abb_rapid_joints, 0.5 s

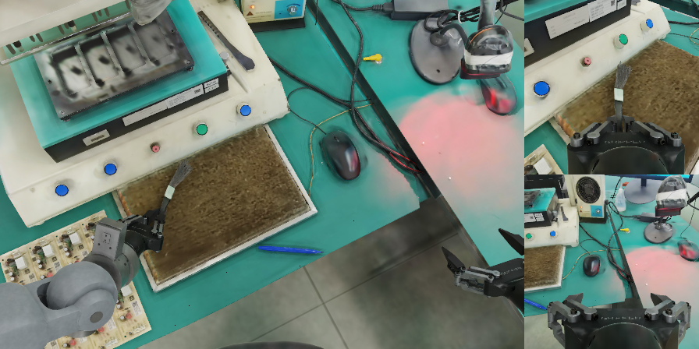R joints -122 72 71 134 21 -33 -39, 290 -334 197, 76 25 -60, 28 -96 -4, 102. L joints 42 -18 50 -119 -73 5 -35, 395 205 53, 65 -24 -72, -34 -94 0, 11. Camera 88 16 1037, 36 -1 -93, -3 -100 0
T_ROB_R: MoveAbsJ [-121.7,72.2,70.9,134.4,20.9,-33.1,-38.6], vmax, fine, tool0;
T_ROB_R: g_MoveTo 101.8;
T_ROB_L: MoveAbsJ [42.2,-17.9,49.8,-119.1,-72.5,5.4,-34.5], vmax, fine, tool0;
T_ROB_L: g_MoveTo 11.3;

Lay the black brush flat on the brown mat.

T_ROB_L: MoveAbsJ [42.9,-19.2,50.5,-117.0,-71.5,4.3,-33.9], vmax, fine, tool0;
T_ROB_L: g_MoveTo 0.0;
